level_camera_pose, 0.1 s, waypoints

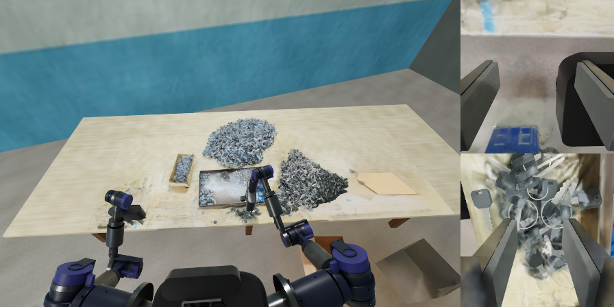R 90 1181 613, -7 99 -7, 5 7 100, 28. L -548 1129 494, 2 100 3, 100 -2 5, 49. Camera 1252, -1 75 67, 100 2 0
R523795403493599493505507600028 L363782373502600503600498505049

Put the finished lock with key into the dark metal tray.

R508794404495600495477504597028 L363782374502600503600498505048
